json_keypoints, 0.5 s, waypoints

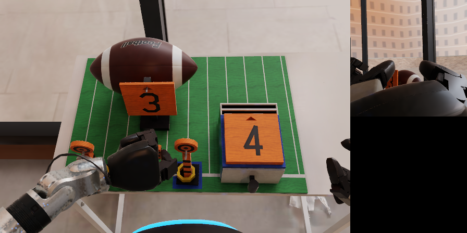R 246 -255 214, 65 65 40, 72 -70 -3, 36, tips -13 62 129, -14 106 126, -48 44 59. L 302 69 133, 75 -12 -65, -23 -97 -8, 38, tips 11 63 125, 12 111 132, 47 44 55. Camera 3 -6 757, 52 3 -85, -3 -100 -5
{"right": {"points": [168.4, -333.0, 165.8, 226.1, -235.8, 214.8, 265.9, -274.5, 213.1], "thumb": [-13.5, 61.6, 129.2], "index": [-14.3, 105.6, 126.3], "middle": [-48.2, 43.9, 59.0]}, "left": {"points": [211.9, 83.5, 210.1, 295.7, 40.8, 130.1, 308.9, 97.5, 135.0], "thumb": [10.5, 63.0, 124.7], "index": [11.6, 110.8, 132.0], "middle": [47.4, 44.3, 54.9]}}

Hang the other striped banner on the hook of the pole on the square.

{"right": {"points": [168.5, -332.9, 165.9, 224.4, -234.1, 215.0, 267.7, -276.0, 213.2], "thumb": [-13.4, 61.9, 129.2], "index": [-14.2, 105.3, 126.3], "middle": [-48.2, 43.9, 58.9]}, "left": {"points": [177.5, 43.6, 198.8, 265.8, 15.6, 121.8, 271.7, 34.6, 124.2], "index": [11.6, 110.9, 132.0]}}
